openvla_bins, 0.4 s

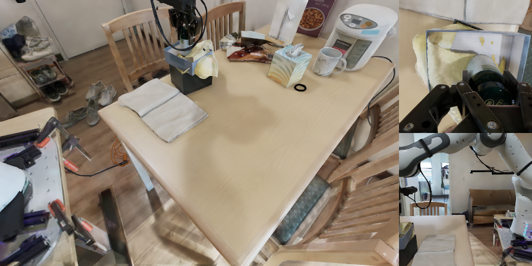R -54 -360 748, -5 61 79, -79 -51 35, 50. Camera 562, 0 -63 -78

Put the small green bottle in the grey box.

128 130 131 129 128 127 29
